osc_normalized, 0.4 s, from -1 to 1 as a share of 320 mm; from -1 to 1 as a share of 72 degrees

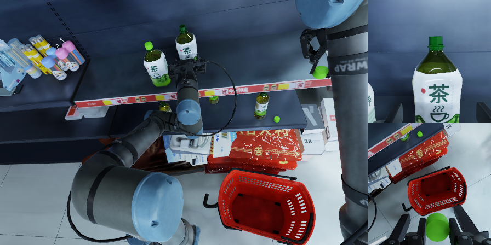R 499 -98 277, -1 0 -100, -18 -98 0, 31. L 642 345 124, 91 41 -8, 41 -91 0, 87. Camera 71 0 674, 42 35 -83, 38 -91 -19

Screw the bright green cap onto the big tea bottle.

[0.000, 0.000, 0.000, 0.000, 0.000, 0.000, 1.00, 0.045, 0.019, -0.007, -0.002, -0.001, 0.001, -1.00]
